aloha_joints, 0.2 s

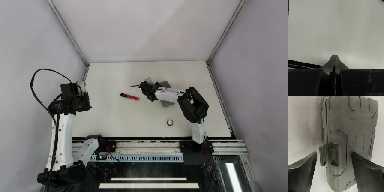R joints 45 116 78 -30 39 7, 367 -86 47, 66 -23 -71, 30 -79 54, 66. L joints 10 52 61 -65 -2 -1, 194 344 206, 56 12 -82, 21 -98 0, 0. Camera -120 2 851, 51 2 -86, 0 -100 -3
[0.179, 0.912, 1.071, -1.140, -0.038, -0.021, 0.00, 0.784, 2.025, 1.354, -0.521, 0.673, 0.114, 0.75]

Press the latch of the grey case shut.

[0.179, 0.912, 1.071, -1.140, -0.038, -0.021, 0.00, 0.681, 1.906, 1.255, -0.420, 0.434, 0.088, 0.75]
